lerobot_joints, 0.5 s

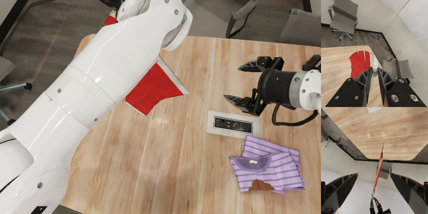R joints 79 -49 -72 -86 -86 -10 -62, 465 -164 544, 39 67 -63, -92 29 -26, 82. L joints -71 -97 63 -58 134 -16 76, 535 127 632, 64 44 -63, 77 -37 52, 11. Camera 90 -53 1054, 45 10 -89, 21 -98 0
{"right_j1.pos": 79.0, "right_j2.pos": -48.6, "right_j3.pos": -72.2, "right_j4.pos": -86.3, "right_j5.pos": -86.3, "right_j6.pos": -9.6, "right_j7.pos": -62.3, "right_grip.pos": 100, "left_j1.pos": -71.0, "left_j2.pos": -97.1, "left_j3.pos": 62.5, "left_j4.pos": -58.3, "left_j5.pos": 134.1, "left_j6.pos": -15.5, "left_j7.pos": 76.4, "left_grip.pos": 13}

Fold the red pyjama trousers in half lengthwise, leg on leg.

{"right_j1.pos": 82.8, "right_j2.pos": -50.6, "right_j3.pos": -72.1, "right_j4.pos": -95.1, "right_j5.pos": -82.7, "right_j6.pos": -16.0, "right_j7.pos": -51.6, "right_grip.pos": 100, "left_j1.pos": -71.0, "left_j2.pos": -97.1, "left_j3.pos": 62.5, "left_j4.pos": -58.3, "left_j5.pos": 134.1, "left_j6.pos": -15.5, "left_j7.pos": 76.4, "left_grip.pos": 0}
